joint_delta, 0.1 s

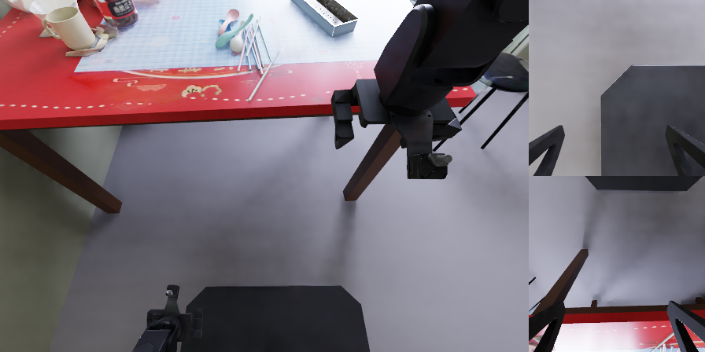R joints -104 32 105 -122 4 77 -4, 445 -137 138, 9 0 -100, 0 100 0, 99. L joints -25 -8 1 63 7 -5 -18, 219 274 -383, 35 0 -94, 0 -100 0, 99. Torso joints 120. Base. Camera 221 27 422, 50 0 -86, -1 -100 -1

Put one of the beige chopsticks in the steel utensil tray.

R500500500500500500500501 B509503500
